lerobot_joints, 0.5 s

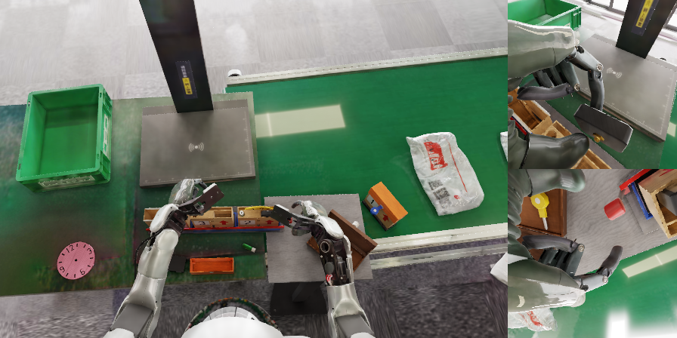R joints -24 -1 6 -89 46 42 23, 451 -173 106, -9 42 -90, 99 -2 -11, 70, tips 23 101 125, 22 182 122, 2 108 56, -15 114 66, -36 110 60. L joints -33 -3 -17 -88 -33 -26 31, 504 106 230, 18 -61 -77, -98 -12 -14, 13, tips 21 -116 120, 23 -139 121, 2 -109 60, -15 -115 69, -37 -114 64. Camera 73 -34 1300, 43 -1 -90, -3 -100 -1
{"right_j1.pos": -24.1, "right_j2.pos": -1.2, "right_j3.pos": 6.3, "right_j4.pos": -89.2, "right_j5.pos": 46.0, "right_j6.pos": 42.2, "right_j7.pos": 23.3, "right_grip.pos": 76, "right_thumb_x.pos": 22.6, "right_thumb_y.pos": 101.1, "right_thumb_z.pos": 124.8, "right_index_x.pos": 22.0, "right_index_y.pos": 182.0, "right_index_z.pos": 122.3, "right_middle_x.pos": 1.8, "right_middle_y.pos": 107.6, "right_middle_z.pos": 56.2, "right_ring_x.pos": -14.9, "right_ring_y.pos": 114.3, "right_ring_z.pos": 65.7, "right_little_x.pos": -36.0, "right_little_y.pos": 109.9, "right_little_z.pos": 60.4, "left_j1.pos": -33.4, "left_j2.pos": -2.9, "left_j3.pos": -17.3, "left_j4.pos": -87.9, "left_j5.pos": -32.6, "left_j6.pos": -26.2, "left_j7.pos": 31.0, "left_grip.pos": 14, "left_thumb_x.pos": 20.8, "left_thumb_y.pos": -116.0, "left_thumb_z.pos": 120.2, "left_index_x.pos": 22.6, "left_index_y.pos": -138.5, "left_index_z.pos": 121.0, "left_middle_x.pos": 1.7, "left_middle_y.pos": -109.1, "left_middle_z.pos": 60.2, "left_ring_x.pos": -14.8, "left_ring_y.pos": -114.9, "left_ring_z.pos": 68.7, "left_little_x.pos": -36.9, "left_little_y.pos": -114.3, "left_little_z.pos": 64.4}

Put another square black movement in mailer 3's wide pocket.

{"right_j1.pos": -24.1, "right_j2.pos": -1.2, "right_j3.pos": 6.3, "right_j4.pos": -89.2, "right_j5.pos": 46.0, "right_j6.pos": 42.2, "right_j7.pos": 23.3, "right_grip.pos": 80, "right_thumb_x.pos": 22.6, "right_thumb_y.pos": 101.1, "right_thumb_z.pos": 124.8, "right_index_x.pos": 22.0, "right_index_y.pos": 181.8, "right_index_z.pos": 122.3, "right_middle_x.pos": 1.8, "right_middle_y.pos": 107.6, "right_middle_z.pos": 56.2, "right_ring_x.pos": -14.9, "right_ring_y.pos": 114.3, "right_ring_z.pos": 65.6, "right_little_x.pos": -36.0, "right_little_y.pos": 109.9, "right_little_z.pos": 60.4, "left_j1.pos": -33.5, "left_j2.pos": -3.7, "left_j3.pos": -19.4, "left_j4.pos": -86.7, "left_j5.pos": -32.3, "left_j6.pos": -29.8, "left_j7.pos": 33.2, "left_grip.pos": 0, "left_thumb_x.pos": 20.8, "left_thumb_y.pos": -115.3, "left_thumb_z.pos": 120.8, "left_index_x.pos": 22.6, "left_index_y.pos": -138.5, "left_index_z.pos": 121.0, "left_middle_x.pos": 1.7, "left_middle_y.pos": -109.1, "left_middle_z.pos": 60.1, "left_ring_x.pos": -14.8, "left_ring_y.pos": -114.9, "left_ring_z.pos": 68.7, "left_little_x.pos": -36.9, "left_little_y.pos": -114.3, "left_little_z.pos": 64.4}
